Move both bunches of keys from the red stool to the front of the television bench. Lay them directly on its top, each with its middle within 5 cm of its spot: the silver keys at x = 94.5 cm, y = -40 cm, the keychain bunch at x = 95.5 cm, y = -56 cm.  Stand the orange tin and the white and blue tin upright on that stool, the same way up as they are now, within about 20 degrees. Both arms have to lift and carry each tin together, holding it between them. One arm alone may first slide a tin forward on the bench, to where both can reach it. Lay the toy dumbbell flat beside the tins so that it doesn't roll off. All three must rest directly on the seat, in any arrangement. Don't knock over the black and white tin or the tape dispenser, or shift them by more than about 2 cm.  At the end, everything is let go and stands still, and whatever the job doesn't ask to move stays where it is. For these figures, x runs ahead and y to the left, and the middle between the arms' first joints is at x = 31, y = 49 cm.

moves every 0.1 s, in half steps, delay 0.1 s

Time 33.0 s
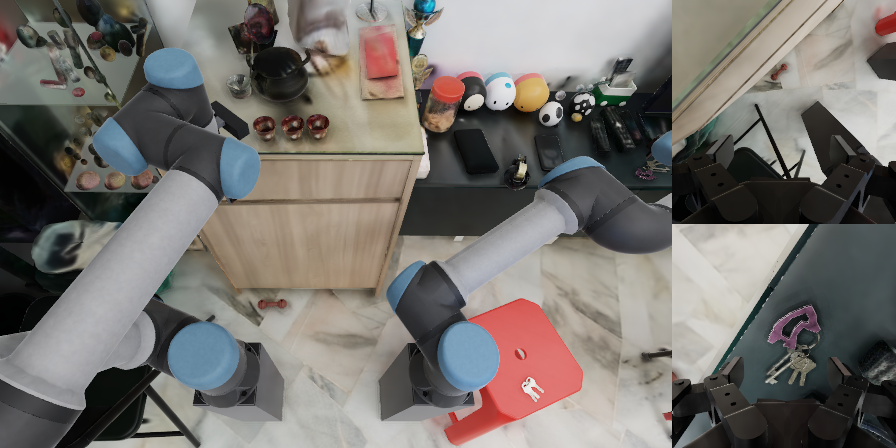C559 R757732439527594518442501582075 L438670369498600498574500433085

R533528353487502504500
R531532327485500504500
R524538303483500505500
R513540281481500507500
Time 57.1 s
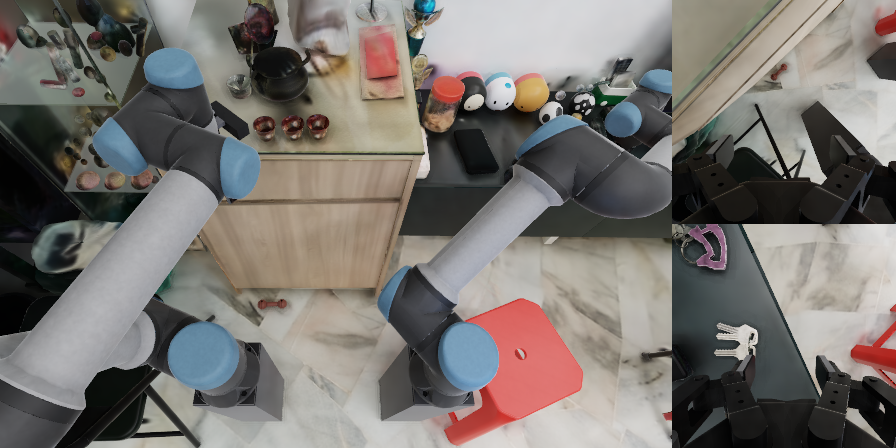C559 R710729433515598486460493409055 L438670369498600498574500433085

R358506387496470524500
R339508376496468526500
R321512363498468528500
R304516352498466528500
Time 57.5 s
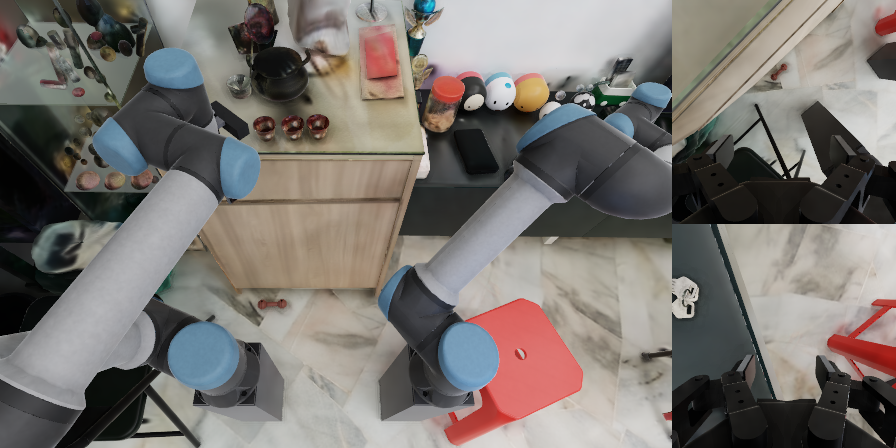C559 R693730420506599485473487405055 L438670369498600498574500433085

R287520344500466528500
R333516377501474522500
R321520371501474522500
R308524365502474525500
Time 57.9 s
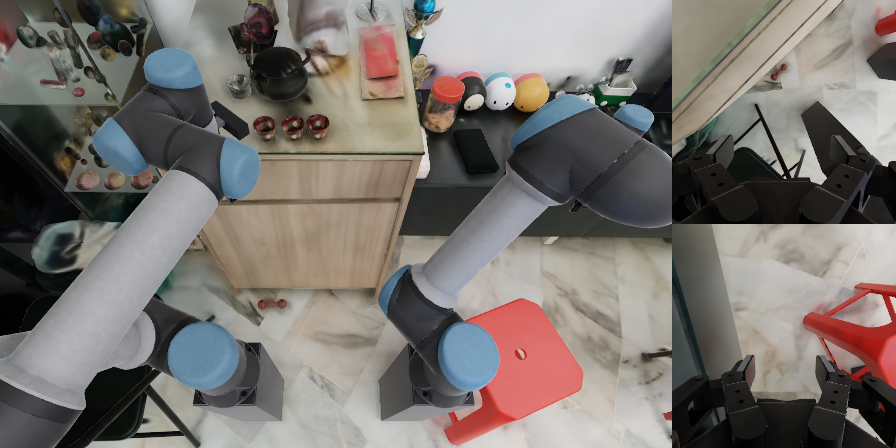C559 R670733403497599485487485402055 L438670369498600498574500433085

R282530349502470527500
R325524378503476521500
R311526372503476521500
R298530366505476521500
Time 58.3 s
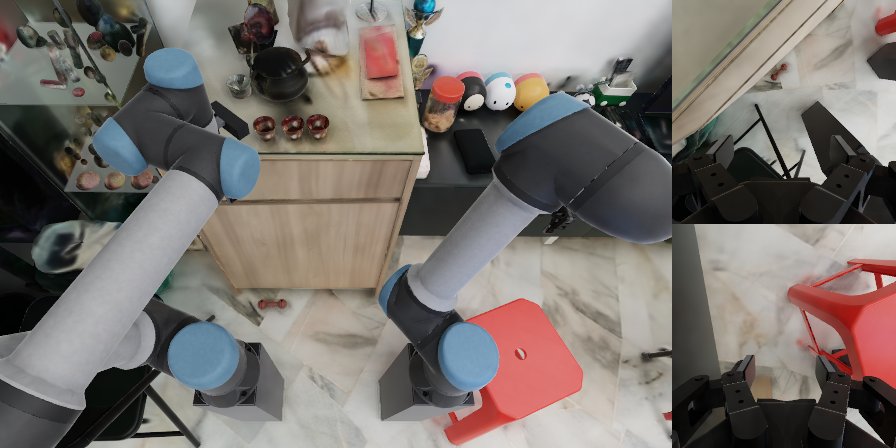C559 R647736387489598485499485401055 L438670369498600498574500433085

R276536352505474523500
R320530381505478519500
R312532378505478521500
R308536377505478521500
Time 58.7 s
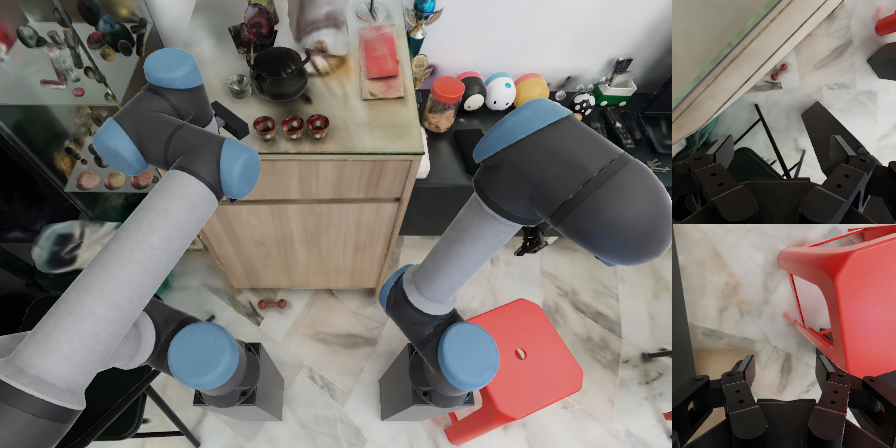C559 R623740371482597485511487401055 L438670369498600498574500433085

R294538369507478521500
R288542366507478521500
R291542371507480519500
R306540381507480519500
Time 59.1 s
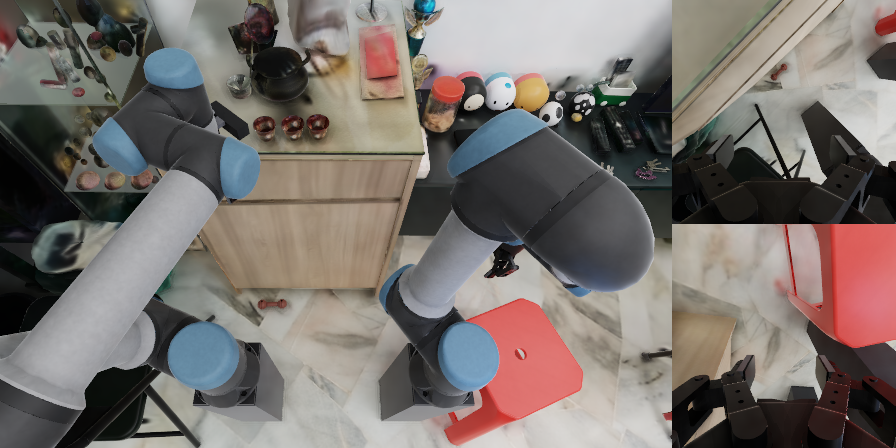C559 R598745356474596485521490403055 L438670369498600498574500433085

R328536397507484517500
R354532413506486515500
R383526431504488511500
R415518450503492507500
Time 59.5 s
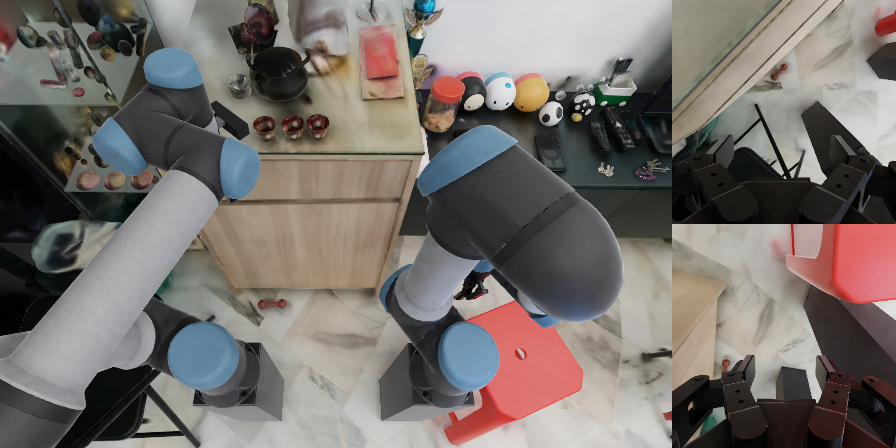C559 R578749344469594485528494404055 L438670369498600498574500433085

R446512469503494505500
R468506483
R483504491
R492502497
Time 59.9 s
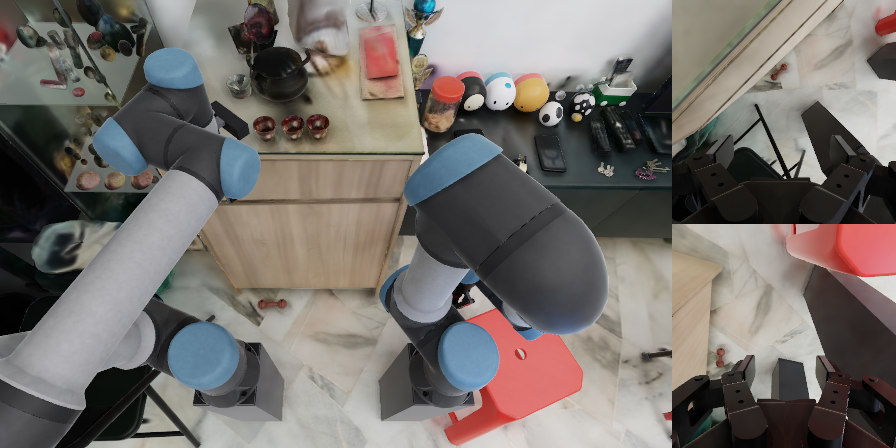C559 R572751340467593486530496405055 L438670369498600498574500433085

R496500497
hold
hold
R498500500
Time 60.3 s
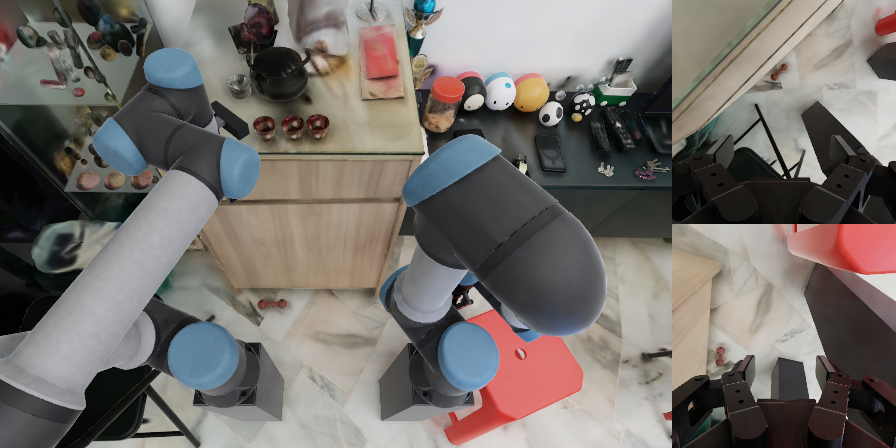C559 R572751340467593486531496405055 L438670369498600498574500433085

R493504503500494500500
R485508506498484500500
R474516508498470500500
R464522511498458500500
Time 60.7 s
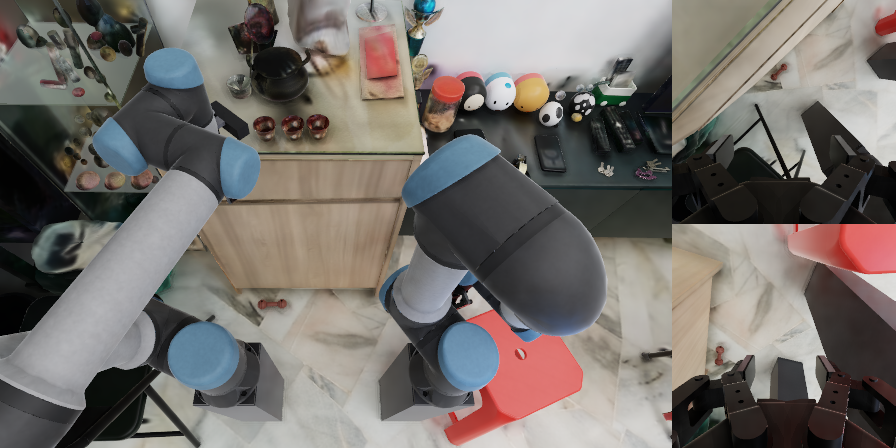C559 R570751340468593485534496406055 L438670369498600498574500433085

R451530513496444497500
R441538513496434497500
R429546513496422497500
R418554510496414497500
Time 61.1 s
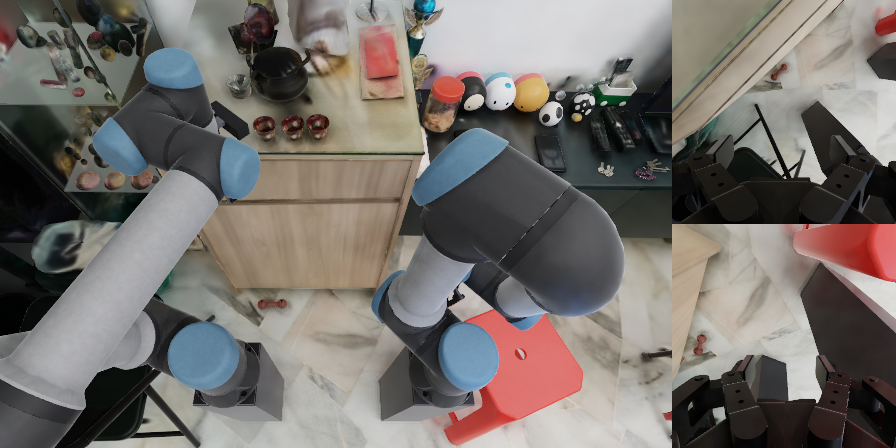C559 R564755341473593477555495417055 L438670369498600498574500433085

R406560506496406497500
R395568498497398495500
R386576489497394495500
R380582476497388495500
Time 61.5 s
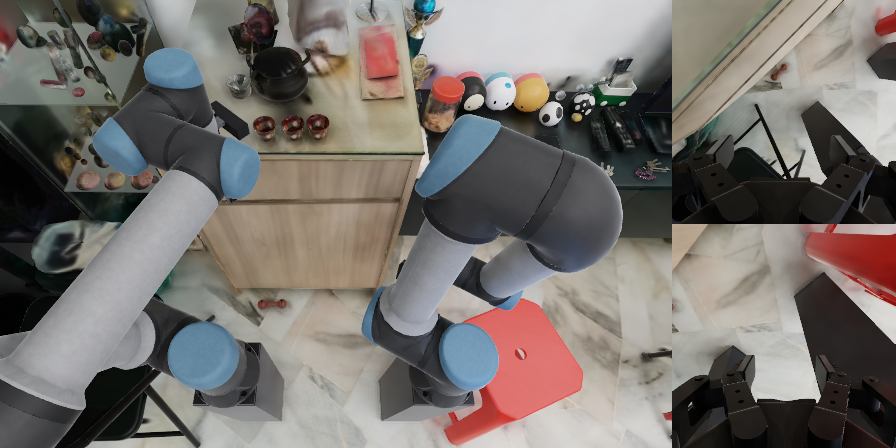C559 R554761342483593468580494440055 L438670369498600498574500433085

R376590463497386495500
R374594448495384495500
R379598433495384495500
R385600420497384493500
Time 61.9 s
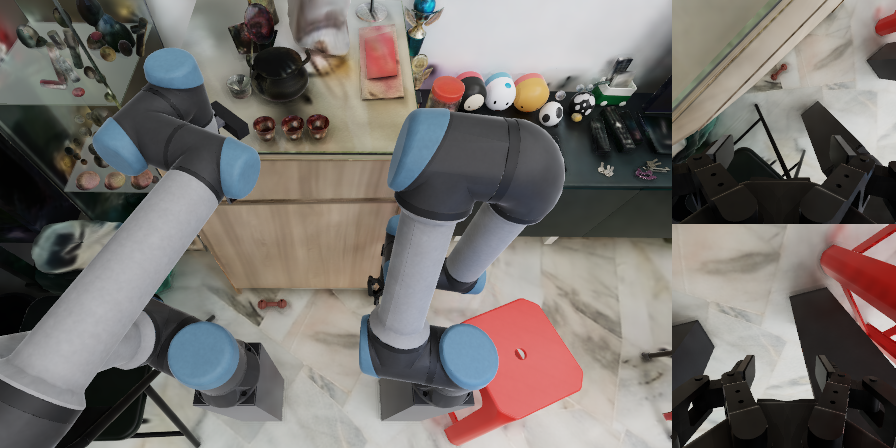C559 R539772338501593463598492483055 L438670369498600498574500433085

R395600407497386493500
R406598399497390493500
R419596392497394493500
R436592391497402493500
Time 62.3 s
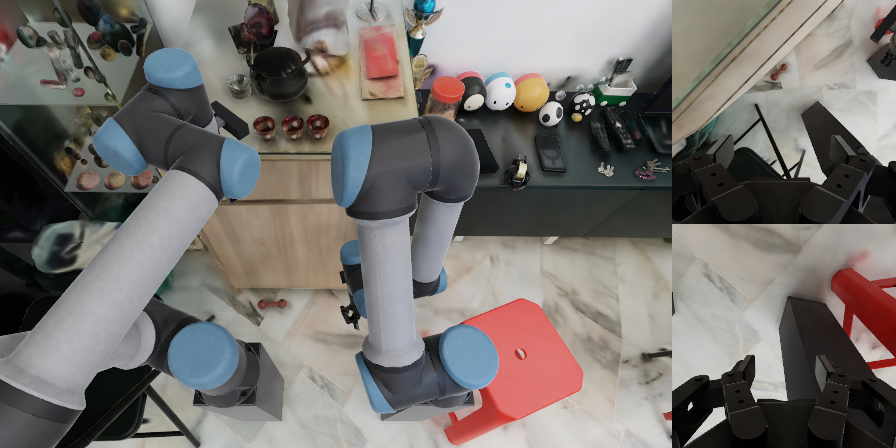C559 R524785326523592467593489535055 L438670369498600498574500433085

R450586393499408494500
R463578399499418496500
R474568409499426496500
R484558421499438496500
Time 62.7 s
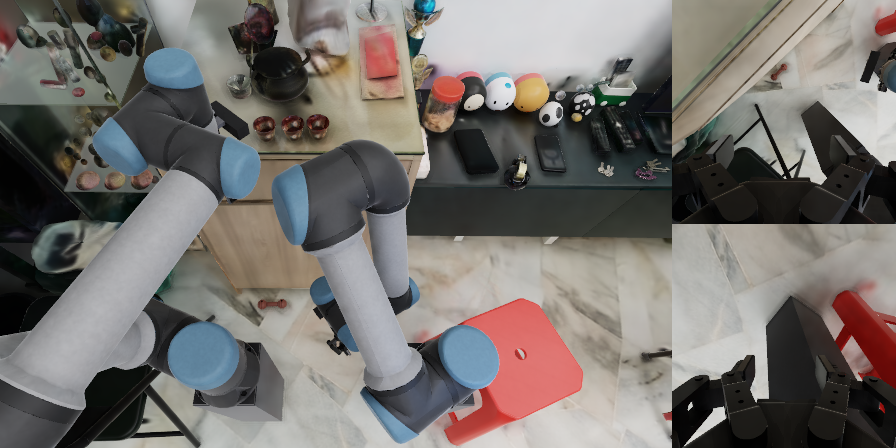C559 R518794313535591478573488567055 L438670369498600498574500433085

R492548436501450496500
R495536455500464498500
R498524471500476498500
R498514484500486498500
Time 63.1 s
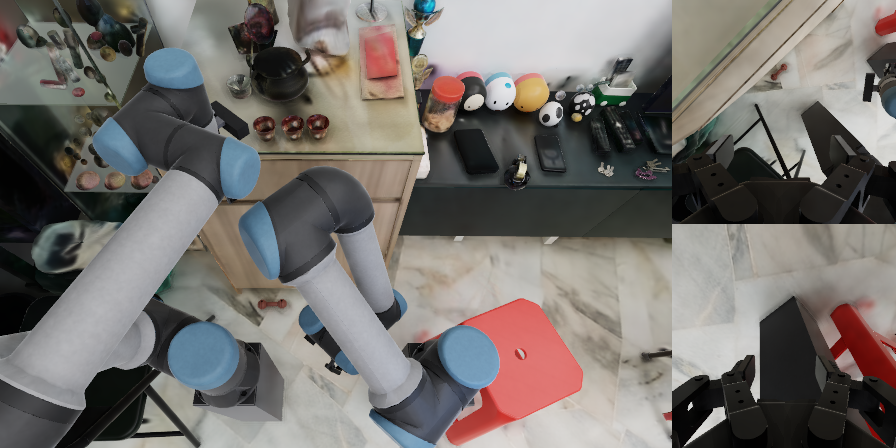C559 R517799306540590484560488579055 L438670369498600498574500433085

R499508492500492498500
R500506498
R500504500
R500504500
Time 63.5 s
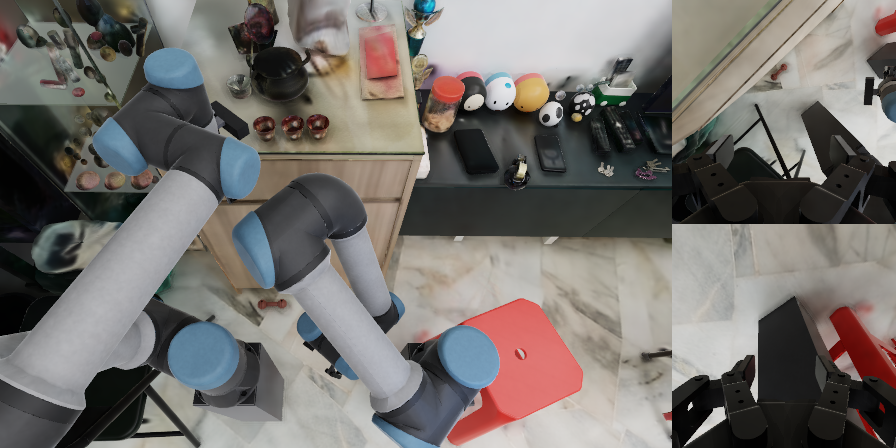C559 R516800304541590486557488582055 L438670369498600498574500433085

hold
hold
R495508505
R479522521501496504500
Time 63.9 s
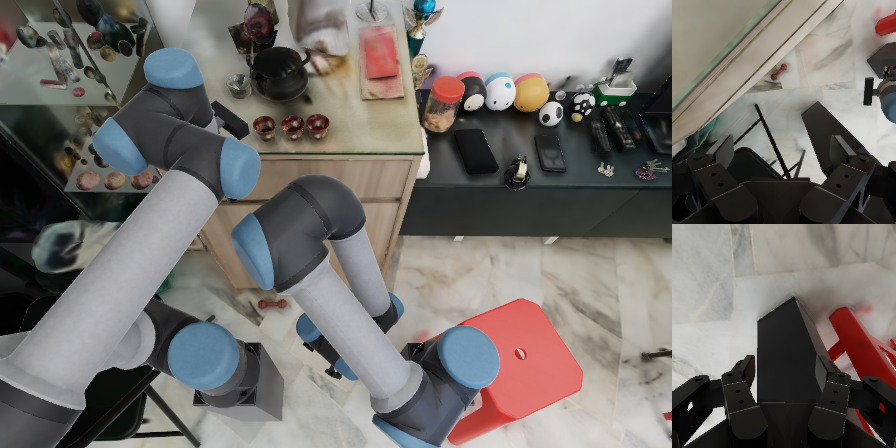C559 R516801305541590486556487582055 L438670369498600498574500433085

R455546546503492507500
R424574575504484511500
R393604605506476515500
R364630633507470517500
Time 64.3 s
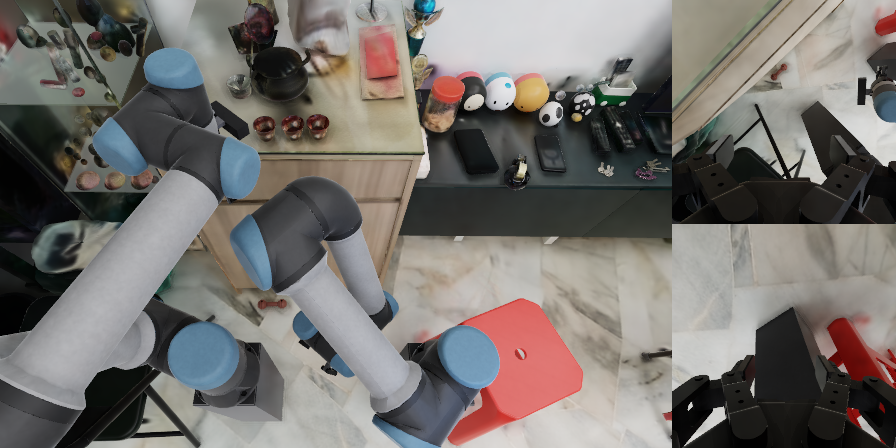C559 R510807311539591489553488584055 L438670369498600498574500433085

R341652654509464522500
R374622622507470517500
R360632632509468518500
R349640643511464518500
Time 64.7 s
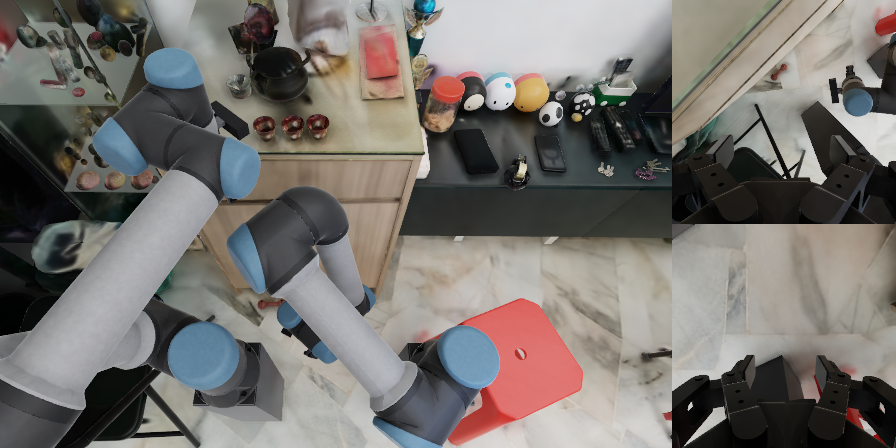C559 R493824327532595497542488590055 L438670369498600498574500433085

R328656658513458518500
R361624626510466516500
R354628631512464516500
R352628631514462516500
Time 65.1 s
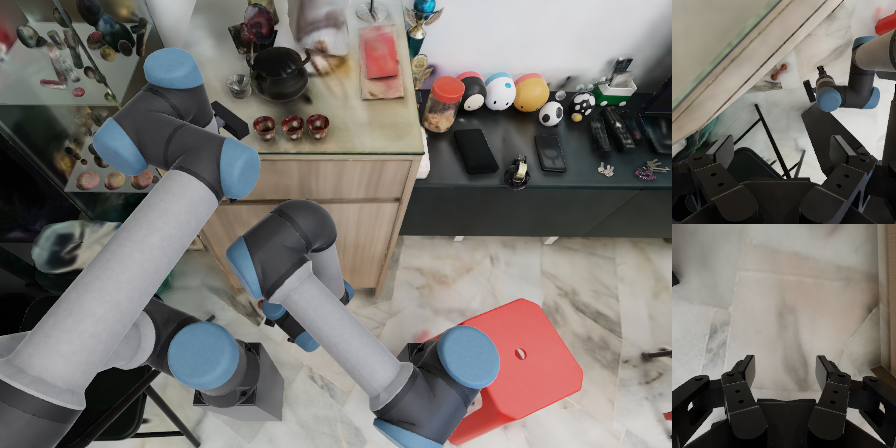C559 R474840344525597506528486595055 L438670369498600498574500433085

R341632637516458517500
R339632639518456515500
R346622630518458515500
R361606616516460513500
